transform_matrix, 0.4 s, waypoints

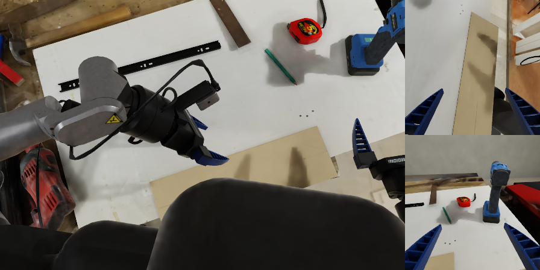R 340 -315 209, 92 27 -28, 28 -96 0, 102. L 258 24 151, -4 -68 -73, -69 -51 51, 102. Camera 122 24 868, 21 3 -98, 14 -99 0
right matrix: 0.267 0.279 0.922 0.340 0.082 -0.960 0.266 -0.315 0.960 0.005 -0.279 0.209; gripper: 0.102
left matrix: 0.719 -0.694 -0.041 0.258 -0.530 -0.509 -0.678 0.024 0.450 0.509 -0.734 0.151; gripper: 0.102

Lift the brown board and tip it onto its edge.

left matrix: 0.718 -0.696 -0.036 0.263 -0.529 -0.511 -0.677 0.026 0.453 0.505 -0.735 0.154
